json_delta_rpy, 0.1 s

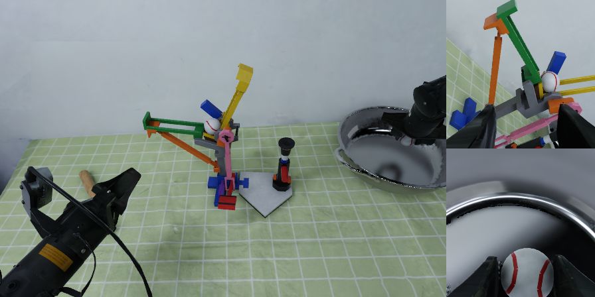R 510 -411 64, 42 -29 -86, -55 -84 1, 33. L 294 192 203, 91 -40 -9, -14 -52 84, 39. Camera 13 14 547, 71 4 -70, 0 -100 -7

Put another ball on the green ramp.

{"right": {"position": {"x": -4.7, "y": 12.1, "z": 13.6}, "rotation": {"roll": 0.4, "pitch": -0.3, "yaw": 0.9}, "grip": 0.00}, "left": {"grip": 0.40}}
